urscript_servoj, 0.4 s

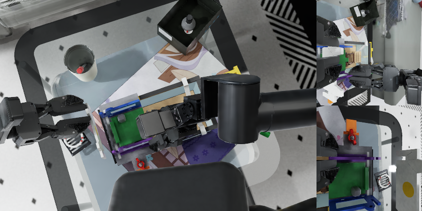R joints -37 -45 66 -138 -20 69 31, 260 -11 171, 0 50 -87, 100 0 0, 6. L joints -75 73 -104 -109 50 -6 -44, 354 123 273, -1 -86 -51, -100 0 3, 19. Camera 130 16 1174, 20 -7 -98, -33 -94 0
servoj([-0.6382, -0.7849, 1.1581, -2.4007, -0.3432, 1.2084, 0.5483]) # right
rq_move(236) # right
servoj([-1.3129, 1.2747, -1.8152, -1.8953, 0.8785, -0.1101, -0.7608]) # left
rq_move(197) # left

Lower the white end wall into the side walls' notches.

rq_move(255) # right
servoj([-1.3064, 1.2325, -1.8171, -1.9082, 0.8810, -0.0849, -0.7147]) # left
rq_move(255) # left
